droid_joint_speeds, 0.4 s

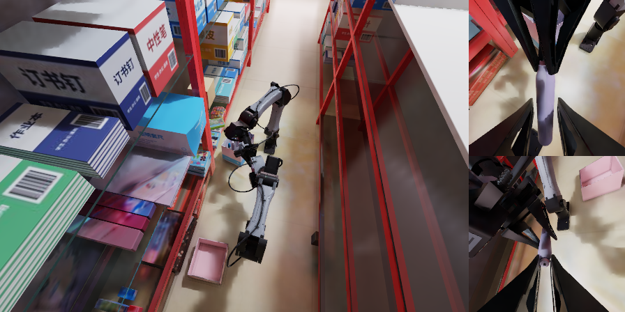R joints 58 85 74 -44 -52 -9, 75 47 248, -47 72 -51, 83 16 -54, 18. L joints -94 53 58 -63 -22 -31, 47 94 219, 34 -52 -78, -84 -54 0, 38. Camera 20 654 1130, 14 -58 -80, -97 -23 0

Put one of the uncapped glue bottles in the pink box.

[0.00, 0.00, 0.00, 0.00, 0.00, 0.00, 0.87, 0.00, 0.02, 0.01, -0.01, 0.01, 0.00, 0.80]
